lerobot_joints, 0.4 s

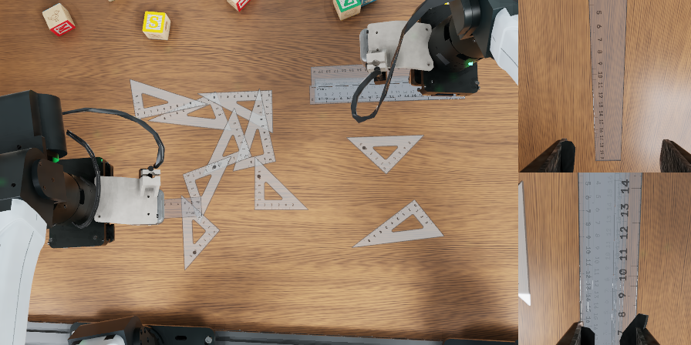R joints 15 114 89 -59 -14 -77, 373 -107 92, 2 26 -97, 100 4 3, 27. L joints 12 73 48 -65 0 97, 186 287 101, -1 0 -100, -100 -9 1, 47. Camera 139 2 851, 13 11 -99, 3 -99 -11
{"right_j1.pos": 15.1, "right_j2.pos": 114.2, "right_j3.pos": 88.6, "right_j4.pos": -59.3, "right_j5.pos": -14.3, "right_j6.pos": -77.3, "right_grip.pos": 26, "left_j1.pos": 11.7, "left_j2.pos": 72.7, "left_j3.pos": 48.2, "left_j4.pos": -65.0, "left_j5.pos": 0.2, "left_j6.pos": 97.1, "left_grip.pos": 45}

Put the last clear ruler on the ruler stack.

{"right_j1.pos": 15.0, "right_j2.pos": 114.2, "right_j3.pos": 88.6, "right_j4.pos": -59.3, "right_j5.pos": -14.3, "right_j6.pos": -77.3, "right_grip.pos": 23, "left_j1.pos": 11.7, "left_j2.pos": 75.7, "left_j3.pos": 41.8, "left_j4.pos": -55.7, "left_j5.pos": 0.4, "left_j6.pos": 97.2, "left_grip.pos": 45}
